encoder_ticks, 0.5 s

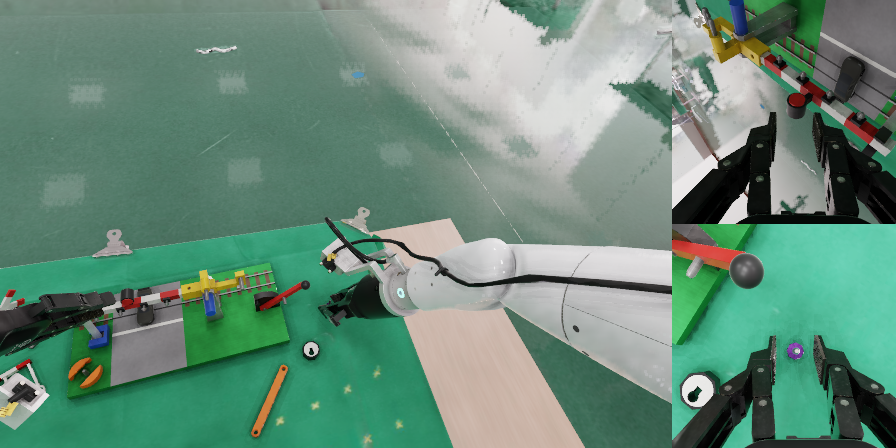R joints 94 -63 -121 41 -45 -23 47, 579 -193 33, 42 28 -86, 54 -84 -1, 31. L joints -81 46 73 -46 45 44 107, 581 174 166, 51 -58 -64, -8 71 -70, 30. Camera 231 -48 742, 59 -23 -77, -24 -97 9
3123,1326,673,2509,1540,1785,2583,31,1132,2571,2875,1529,2565,2548,3266,30

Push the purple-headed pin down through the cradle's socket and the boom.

3123,1326,673,2509,1540,1785,2583,0,1132,2571,2875,1529,2565,2548,3266,30
